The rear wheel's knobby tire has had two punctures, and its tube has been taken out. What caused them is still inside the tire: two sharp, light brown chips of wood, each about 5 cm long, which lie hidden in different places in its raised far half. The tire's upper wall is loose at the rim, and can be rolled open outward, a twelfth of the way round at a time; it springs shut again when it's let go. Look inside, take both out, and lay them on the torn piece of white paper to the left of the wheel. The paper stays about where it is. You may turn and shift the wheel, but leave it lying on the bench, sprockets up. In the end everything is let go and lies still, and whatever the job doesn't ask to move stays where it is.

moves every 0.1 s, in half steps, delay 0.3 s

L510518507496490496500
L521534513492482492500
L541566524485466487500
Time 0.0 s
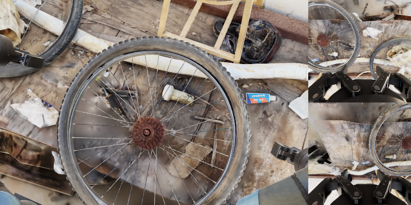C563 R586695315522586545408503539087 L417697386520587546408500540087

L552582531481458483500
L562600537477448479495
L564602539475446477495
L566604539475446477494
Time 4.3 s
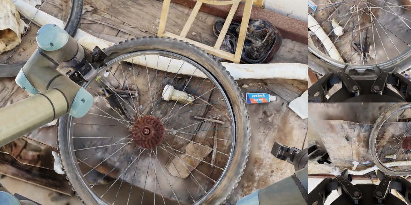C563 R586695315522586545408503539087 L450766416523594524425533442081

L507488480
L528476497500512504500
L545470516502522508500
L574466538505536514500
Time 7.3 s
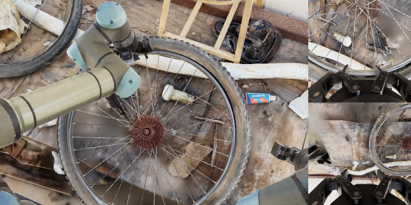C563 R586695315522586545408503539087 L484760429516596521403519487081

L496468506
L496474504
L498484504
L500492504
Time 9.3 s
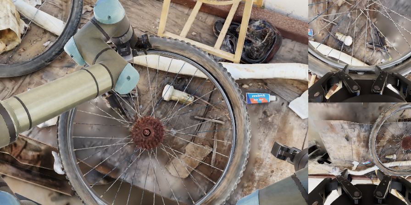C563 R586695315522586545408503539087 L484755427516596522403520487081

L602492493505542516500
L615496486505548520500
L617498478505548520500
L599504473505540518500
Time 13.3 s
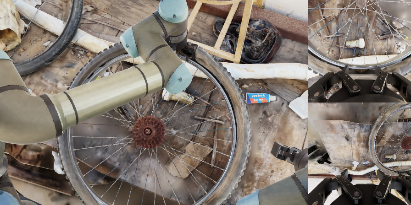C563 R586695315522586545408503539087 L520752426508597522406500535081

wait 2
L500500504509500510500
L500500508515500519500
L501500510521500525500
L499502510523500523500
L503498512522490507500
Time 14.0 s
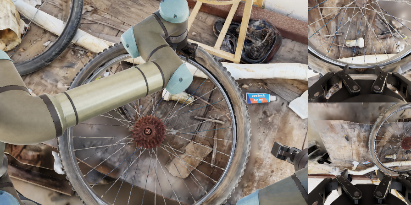C563 R586695315522586545408503539087 L520751427504596527407494535081

L505494512518480493500
L509498512507488476500
L513500509498504468500
L512510505490516460500
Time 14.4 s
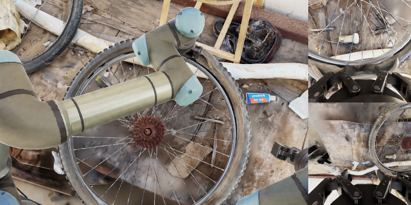C563 R586695315522586545408503539087 L520750429496592539405484528081

L514510503488518459500
L514512501488518459500
L514510499488518459500
L506508496493526478500
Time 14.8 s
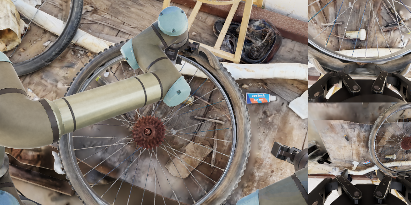C563 R586695315522586545408503539087 L523751430519592535406507533081

L498504494498534500500
L492510502509518524500
L489516511514496535500
L487522515520482541500
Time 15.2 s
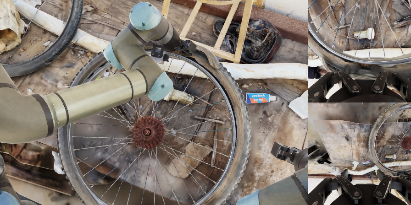C563 R586695315522586545408503539087 L524752430538589526415523547081

L487520515518482541500
L485520515518482539500
L483518515518480541500
L488514505509474522500
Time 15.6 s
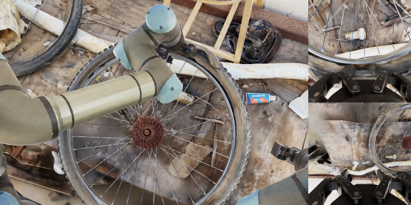C563 R586695315522586545408503539087 L522754432515592537410498543081

L496512494500466502500
L512514491491484476500
L522518495486504467500
L528518499484520459500
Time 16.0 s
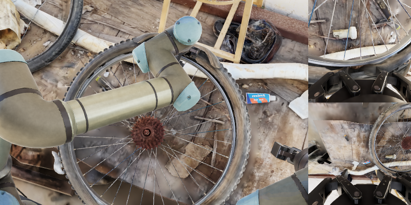C563 R586695315522586545408503539087 L519756434495590544405482527081

L528512497482520459500
L514510495489522477500
L502506492498524494500
L490508499507510516500
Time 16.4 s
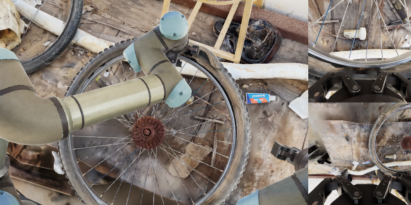C563 R586695315522586545408503539087 L524759433518592534406506533081

L484510507509496526500
L482506509507490522460
L480502505503496510460
L484500501500500500460
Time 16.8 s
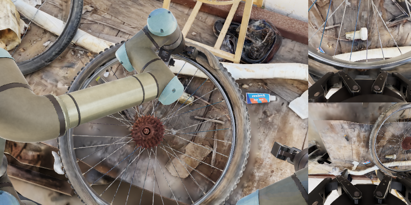C563 R586695315522586545408503539087 L523760433518592534408503540081

L486498501500500500460
L494502500500500500460
L496502500500500502460
L498502498500500500460
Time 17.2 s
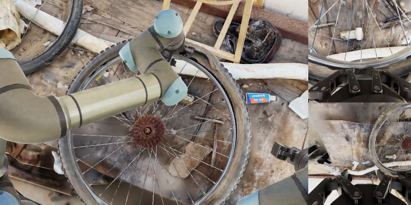C563 R586695315522586545408503539087 L520760434513592536408498538046

L498502498500500500460
hold
hold
L500504498
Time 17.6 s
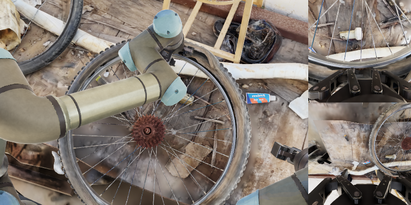C563 R586695315522586545408503539087 L520760434513592536407498538046

L500504498
L500504498
L500504498
L500504498
L500504498
L500504498
L502494502508498496490
L502484506517494489490
L500478502515494489490
L498478496506498496490
L497476490
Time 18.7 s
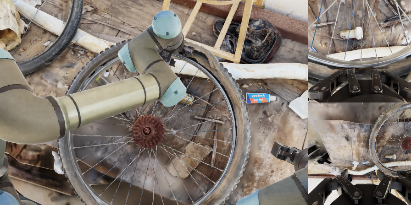C563 R586695315522586545408503539087 L520758435516590541407500536046

L497470488
L495462484498500500490
L495460480
L493464474492500502490
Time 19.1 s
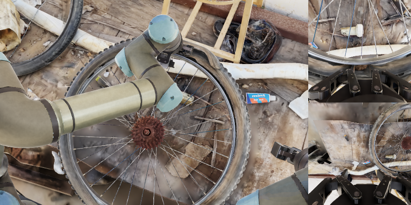C563 R586695315522586545408503539087 L520754434517589543407500535046

L490466470490500503490
L474450469488490501490
L458434470490482499490
L409454483488472499490
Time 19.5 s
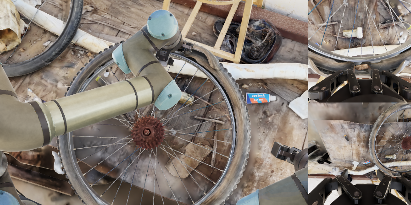C563 R586695315522586545408503539087 L518747430515590540406500535046

L370490495486470499490
L340518505484468499490
L342518504484468499490
L340524501484468499490
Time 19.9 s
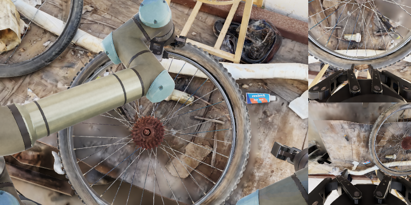C563 R586695315522586545408503539087 L504739427511593536402504520046

L342526496486468499490
L343532484484468499490
L345536476484468499490
L348544462484468499490
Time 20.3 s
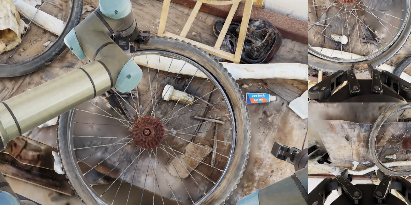C563 R586695315522586545408503539087 L474742428506596529400506500046

L351548454484468499490
L361554439484468499490
L364558431484468497490
L372562421484468497490
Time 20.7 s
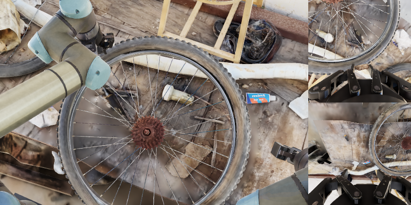C563 R586695315522586545408503539087 L446748423502598521403506478046

L373562419484468497490
L375564417484468499490
L375564417486468499490
L380566420486470499490
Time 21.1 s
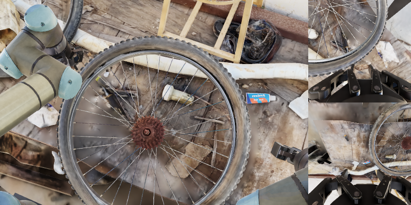C563 R586695315522586545408503539087 L422758410500599512409505458046

L384570422486470499490
L421586444490480499490
L454602464494488498490
L485598485
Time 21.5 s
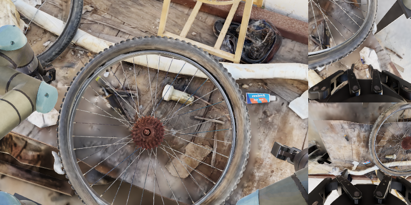C563 R586695315522586545408503539087 L399770396500600503419502441046

L493584490
L500548494
L500524494
L500506494
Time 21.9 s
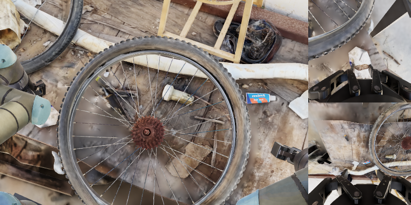C563 R586695315522586545408503539087 L394786392500600502423501437046

L502506494
L502506494
L502506494
L500504494
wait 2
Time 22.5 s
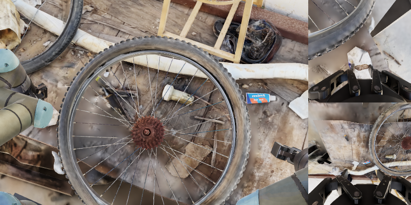C563 R586695315522586545408503539087 L394788392500600501423501437046

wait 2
L500518502
L502536502
L502552504
L502552504
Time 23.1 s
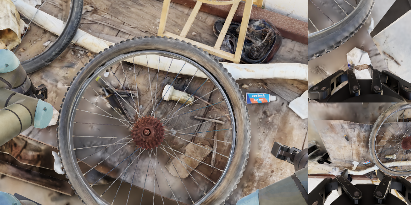C563 R586695315522586545408503539087 L394789391500600501423500437046

L500542502
L500528500
L500514500
L500508502
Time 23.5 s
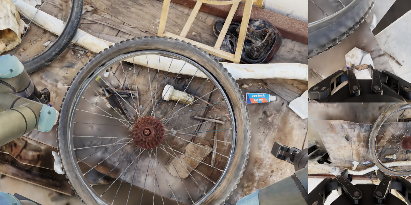C563 R586695315522586545408503539087 L394798392500600501423500437046

L500502502500500500516
L500502500500500500516
L500500500500500500516
L500500500500500500511
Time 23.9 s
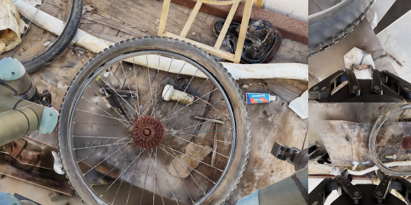C563 R586695315522586545408503539087 L394800392500600500423500437046

hold
hold
L500472502
L500442502
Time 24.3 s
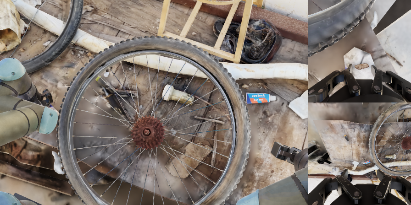C563 R586695315522586545408503539087 L394800392500600500422500437062

L500390504502514502508
L500362502504528504508
L530348502506542506514
L558358501508544506507
L608396502508546506506
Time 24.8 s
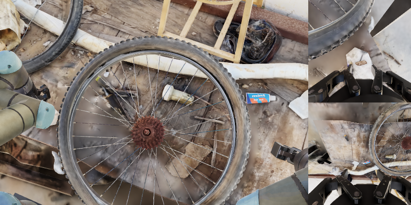C563 R586695315522586545408503539087 L394784392499600501418500443070

L634428503508544504500
L656454502506542504500
L656454502506540504500
L658456500506540506500
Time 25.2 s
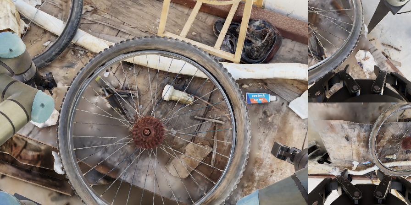C563 R586695315522586545408503539087 L411764392497600506405499469076

L658458500506540506500
L658458502506540506500
L658458502506540506500
L656460502506540506500
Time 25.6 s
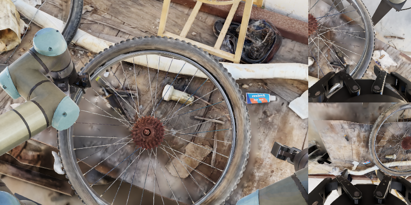C563 R586695315522586545408503539087 L440756392496599511400497494076

L658460502506542504500
L660466503506542504500
L661470505506542504500
L663478507506540506500
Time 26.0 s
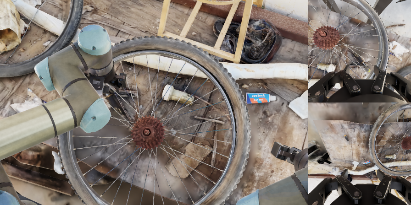C563 R586695315522586545408503539087 L469748392496599516402493519076

L661480509506540506500
L663488511506540506500
L663494513506542506500
L663500515506540506500
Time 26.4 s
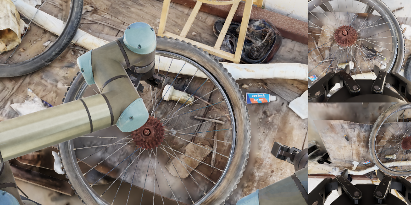C563 R586695315522586545408503539087 L499743393498598520411490544076

L663500515506540506500
L643518520506536504500
L628536525506532504500
L576556528504518502500
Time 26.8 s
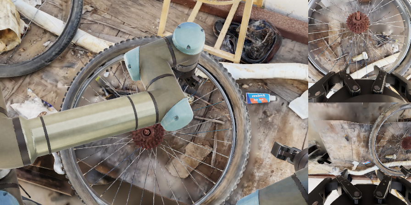C563 R586695315522586545408503539087 L529742396501597524425485565076

L539562526502506502500
L505544516
L500520508
hold
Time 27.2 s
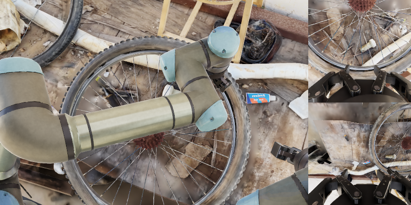C563 R586695315522586545408503539087 L546750400503596526435482574076

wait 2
L502520506
L508538508500502500500
L509542510
L506530508
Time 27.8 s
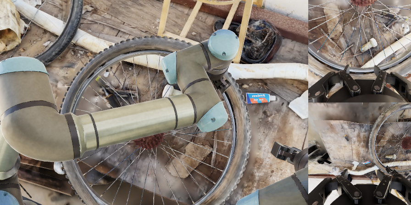C563 R586695315522586545408503539087 L546753401503596526435482574076

L504516508
L506510508
L511502509
L513498509
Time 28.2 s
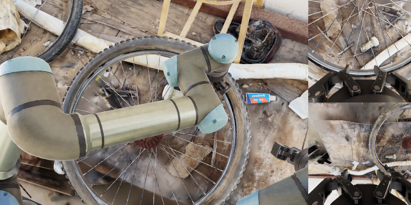C563 R586695315522586545408503539087 L547759403503596526436482574076

L512490507
L510484505
L510476503
L508474502
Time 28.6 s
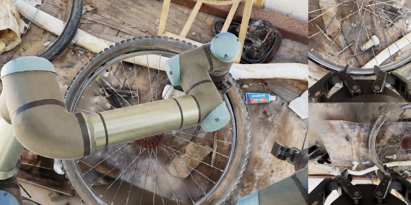C563 R586695315522586545408503539087 L549759404503596526436482574076

L506482500
L504492500
L504496500
L504496500
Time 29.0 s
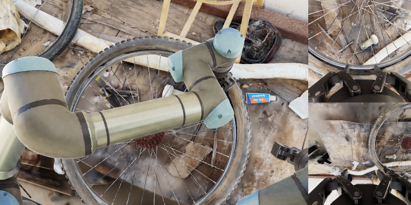C563 R586695315522586545408503539087 L550756405503597526436482574076

L504496500
L502498498
L502498498
hold
hold
